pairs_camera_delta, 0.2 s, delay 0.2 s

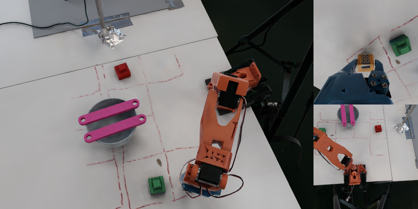R 75 160 619, 1 34 94, -95 -30 12, 30. Camera 659, 0 -46 -89

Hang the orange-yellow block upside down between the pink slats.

position x=-28 y=-28 z=-21 rotation rx=-13.3 ry=-1.6 rz=+7.9 grip=-30
